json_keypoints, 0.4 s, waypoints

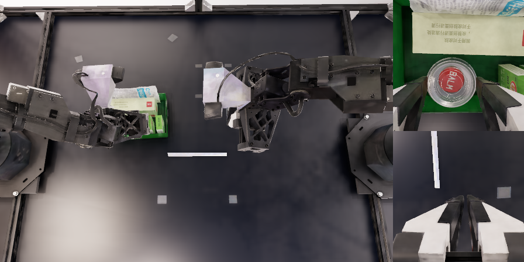R 50 -70 135, 1 36 -93, 100 -3 0, 3. L 69 179 51, 33 0 -94, 6 -100 2, 45. Camera -131 -4 693, 27 1 -96, 0 -100 -1
{"right": {"points": [48.7, -113.4, 247.2, 38.4, -70.1, 135.2, 61.1, -70.7, 135.2]}, "left": {"points": [28.5, 179.3, 163.8, 70.4, 146.6, 51.5, 66.9, 211.0, 49.9]}}

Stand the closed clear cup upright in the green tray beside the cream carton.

{"right": {"points": [49.1, -113.3, 247.3, 38.8, -69.9, 135.3, 60.9, -70.4, 135.3]}, "left": {"points": [28.8, 182.2, 151.9, 70.5, 154.3, 38.6, 66.8, 215.3, 38.8]}}
